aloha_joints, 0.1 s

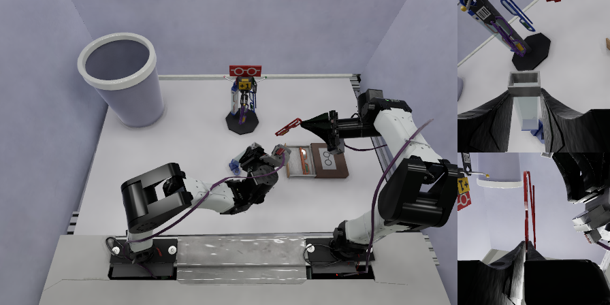R joints -10 90 72 -68 -68 89, 305 -181 264, 18 90 -39, -98 16 -8, 3. L joints -69 109 53 40 -57 19, 294 -45 142, 97 -18 -14, -23 -82 -52, 30. Camera -112 42 851, 49 0 -87, -1 -100 0
[-1.211, 1.895, 0.924, 0.702, -1.002, 0.329, 0.35, -0.170, 1.579, 1.259, -1.183, -1.188, 1.548, 0.03]

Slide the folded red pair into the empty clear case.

[-1.217, 2.039, 1.035, 1.034, -1.019, 0.488, 0.00, -0.169, 1.581, 1.259, -1.176, -1.190, 1.556, 0.00]
